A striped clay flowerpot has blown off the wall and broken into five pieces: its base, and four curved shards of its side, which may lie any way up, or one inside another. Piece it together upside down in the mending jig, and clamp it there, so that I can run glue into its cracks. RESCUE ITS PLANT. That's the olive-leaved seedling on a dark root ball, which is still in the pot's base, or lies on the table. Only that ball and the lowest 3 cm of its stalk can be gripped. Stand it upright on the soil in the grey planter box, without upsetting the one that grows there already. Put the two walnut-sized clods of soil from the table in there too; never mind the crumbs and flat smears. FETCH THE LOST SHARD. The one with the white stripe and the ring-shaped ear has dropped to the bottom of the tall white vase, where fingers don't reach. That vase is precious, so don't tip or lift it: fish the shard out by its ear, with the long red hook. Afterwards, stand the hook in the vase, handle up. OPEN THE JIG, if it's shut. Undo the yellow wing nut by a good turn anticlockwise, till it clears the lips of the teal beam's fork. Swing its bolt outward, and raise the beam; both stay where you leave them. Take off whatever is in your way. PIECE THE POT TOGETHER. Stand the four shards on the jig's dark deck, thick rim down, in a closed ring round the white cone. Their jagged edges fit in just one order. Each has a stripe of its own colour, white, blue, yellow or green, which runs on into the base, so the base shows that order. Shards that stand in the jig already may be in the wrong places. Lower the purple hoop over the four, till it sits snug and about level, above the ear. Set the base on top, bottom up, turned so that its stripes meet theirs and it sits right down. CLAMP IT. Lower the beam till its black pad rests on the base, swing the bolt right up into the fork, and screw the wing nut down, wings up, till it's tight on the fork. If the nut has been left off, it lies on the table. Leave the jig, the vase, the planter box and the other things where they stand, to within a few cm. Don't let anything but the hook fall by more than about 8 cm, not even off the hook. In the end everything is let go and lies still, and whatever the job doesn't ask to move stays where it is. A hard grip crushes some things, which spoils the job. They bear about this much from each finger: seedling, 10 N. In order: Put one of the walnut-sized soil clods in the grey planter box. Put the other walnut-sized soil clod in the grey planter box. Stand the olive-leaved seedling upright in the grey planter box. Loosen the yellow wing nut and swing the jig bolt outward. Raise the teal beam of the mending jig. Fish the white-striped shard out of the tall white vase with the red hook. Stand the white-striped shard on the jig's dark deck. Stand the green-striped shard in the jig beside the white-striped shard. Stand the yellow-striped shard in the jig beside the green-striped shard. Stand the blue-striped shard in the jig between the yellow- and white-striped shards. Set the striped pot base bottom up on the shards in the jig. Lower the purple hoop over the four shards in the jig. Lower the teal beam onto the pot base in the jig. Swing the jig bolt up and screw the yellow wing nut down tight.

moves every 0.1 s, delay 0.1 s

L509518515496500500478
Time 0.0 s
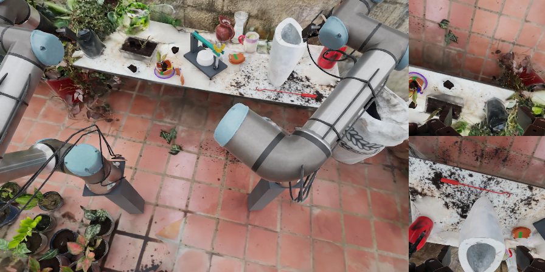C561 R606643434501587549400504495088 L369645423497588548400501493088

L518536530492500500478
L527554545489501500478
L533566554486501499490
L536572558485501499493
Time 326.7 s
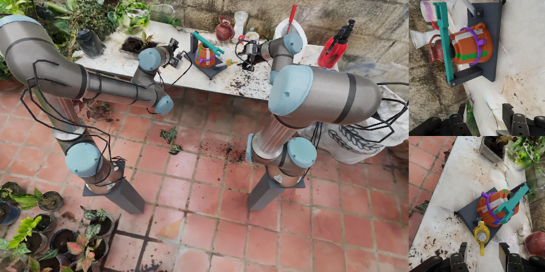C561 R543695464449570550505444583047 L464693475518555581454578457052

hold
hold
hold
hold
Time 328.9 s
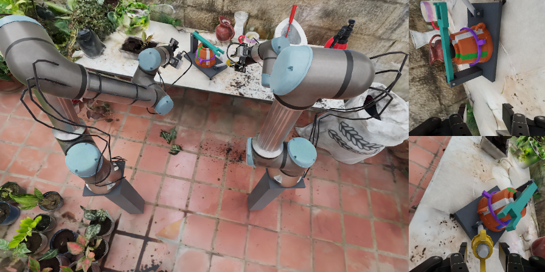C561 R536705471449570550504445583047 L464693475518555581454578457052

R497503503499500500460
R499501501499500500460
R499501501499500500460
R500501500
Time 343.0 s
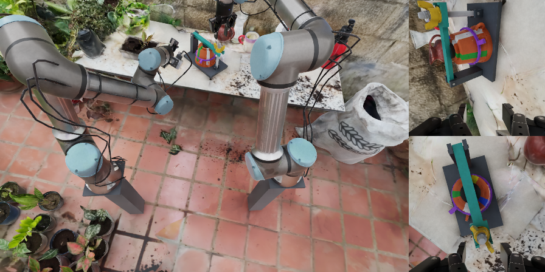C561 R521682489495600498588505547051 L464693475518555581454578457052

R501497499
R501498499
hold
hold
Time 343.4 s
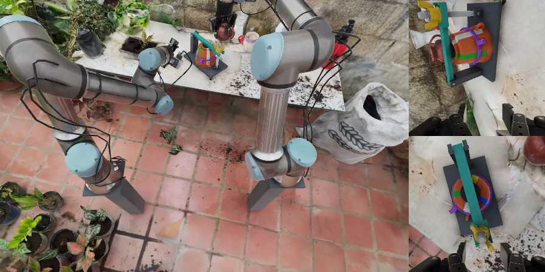C561 R521681489495600498588505547051 L464693475518555581454578457052

hold
hold
hold
hold
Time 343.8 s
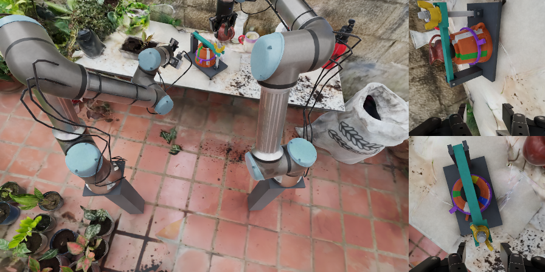C561 R521681489495600498588505547051 L464693475518555581454578457052

hold
hold
hold
hold
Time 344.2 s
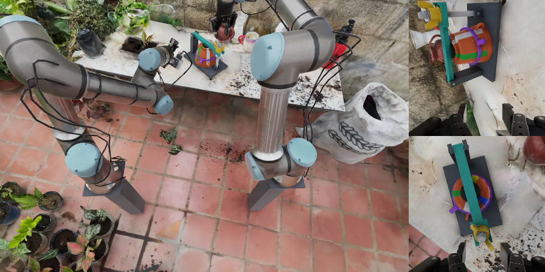C561 R521681488495600498588505547051 L464693475518555581454578457052

hold
hold
hold
hold
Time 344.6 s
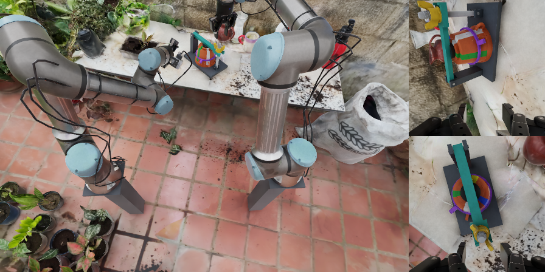C561 R521681488495600498588505547051 L464693475518555581454578457052

hold
hold
hold
hold
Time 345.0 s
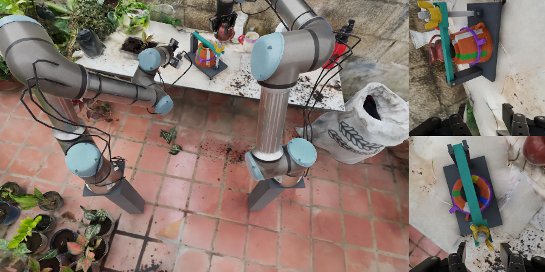C561 R521681489495600498588505547051 L464693475518555581454578457052

done
